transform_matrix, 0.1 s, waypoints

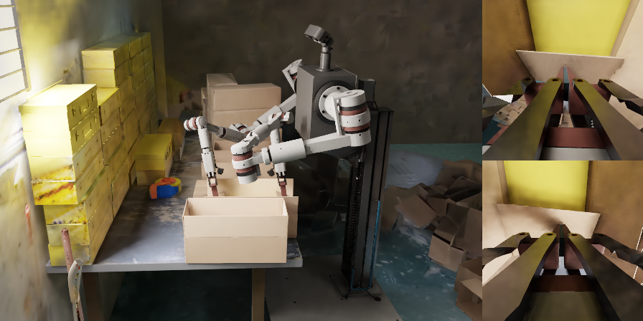R 446 77 141, -15 33 -93, 10 94 32, 0. L 167 101 146, -13 23 -96, -10 -97 -22, 0. Camera 524 1775 922, -10 -93 -34, -99 11 0
right matrix: -0.983 0.095 -0.154 0.446 0.040 0.943 0.329 0.077 0.177 0.318 -0.931 0.141; gripper: 0.000
left matrix: 0.986 -0.101 -0.135 0.167 -0.069 -0.971 0.228 0.101 -0.154 -0.215 -0.964 0.146; gripper: 0.000

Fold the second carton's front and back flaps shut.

right matrix: -0.980 0.101 -0.170 0.438 0.040 0.943 0.330 0.070 0.194 0.316 -0.929 0.141
left matrix: 0.986 -0.101 -0.130 0.198 -0.072 -0.975 0.210 0.111 -0.148 -0.198 -0.969 0.143
